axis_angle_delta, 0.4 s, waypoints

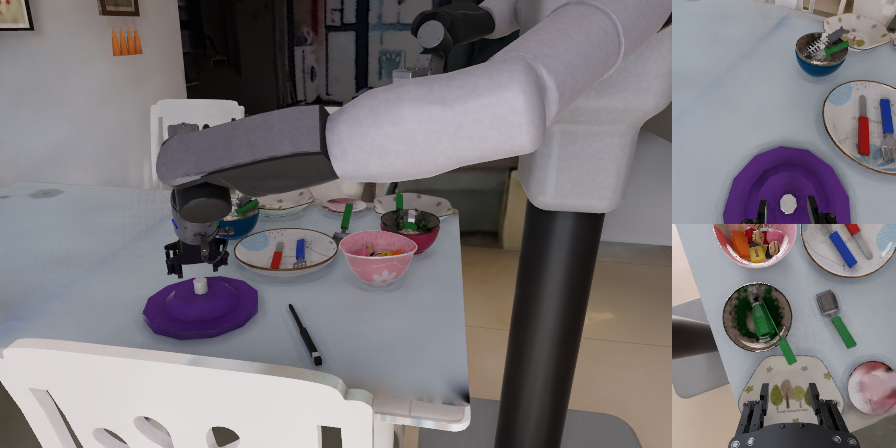R 274 -174 167, 13 35 -93, 94 -35 0, 44. L 571 260 81, 33 -58 -74, -87 -50 0, 46. Camera 218 936 431, 18 -92 -36, -98 -19 0

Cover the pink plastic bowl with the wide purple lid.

right position: 0.0 0.1 0.0; rotation: -0.04 0.49 0.87 0.1; gripper: 4.5
left position: 0.3 -0.9 -2.9; rotation: -0.95 0.26 -0.14 0.3
